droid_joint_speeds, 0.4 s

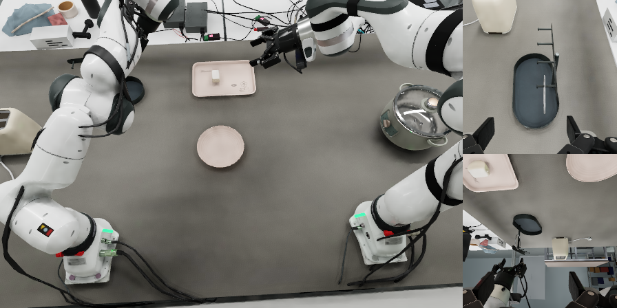R joints 17 4 11 -119 77 135 72, 521 -85 370, 10 86 -50, -99 12 0, 89. L joints -34 60 22 -35 17 77 -112, 696 360 273, -5 64 -77, 100 7 -1, 88. Camera -202 19 1081, 44 -2 -90, -6 -100 -1

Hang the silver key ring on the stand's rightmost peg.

[0.00, 0.00, 0.00, 0.00, 0.00, 0.00, 0.00, 0.00, -0.02, -0.04, 0.01, -0.08, 0.00, 0.02, -0.01, 0.00]
